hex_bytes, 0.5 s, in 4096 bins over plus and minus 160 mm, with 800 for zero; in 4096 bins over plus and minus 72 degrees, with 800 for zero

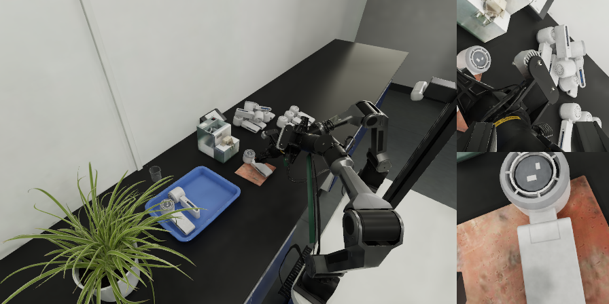R 164 749 857, -47 78 42, 78 15 61, 69. L 208 544 730, -35 45 82, 32 -76 56, 40. Camera 842, 0 64 77, 100 0 0

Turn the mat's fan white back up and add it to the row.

825810A0C79972273445F8008008008008008009A6
